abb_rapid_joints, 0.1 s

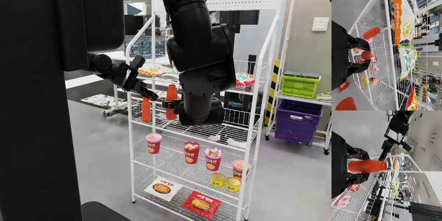R joints 6 -22 36 -64 -13 -32 22, 375 -20 -46, 60 77 -21, 79 -62 0, 43. L joints 7 24 -31 -93 30 19 21, 463 137 -77, 79 -14 -60, -17 -99 1, 31. Camera -474 -554 278, 78 52 -34, 55 -83 0
T_ROB_R: MoveAbsJ [6.0,-22.1,35.8,-63.7,-13.1,-32.1,22.3], vmax, fine, tool0;
T_ROB_R: g_MoveTo 42.8;
T_ROB_L: MoveAbsJ [6.7,23.5,-31.1,-92.9,30.1,18.7,21.0], vmax, fine, tool0;
T_ROB_L: g_MoveTo 31.3;

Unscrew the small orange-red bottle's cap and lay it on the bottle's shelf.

T_ROB_R: g_MoveTo 0.0;
T_ROB_L: MoveAbsJ [2.3,20.8,-31.2,-82.2,29.0,15.0,17.2], vmax, fine, tool0;
T_ROB_L: g_MoveTo 0.0;
